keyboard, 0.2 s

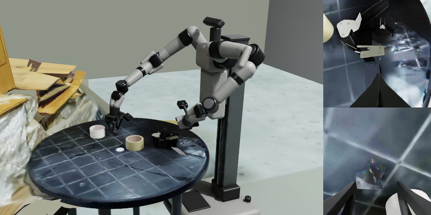R -266 793 1819, -4 100 -2, -48 -4 -88, 54. L 98 685 1578, -27 70 66, 93 0 38, 0. Camera 827, 0 34 94, 100 0 0

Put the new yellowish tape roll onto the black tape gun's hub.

R> d11 r33 s28 e1 x1
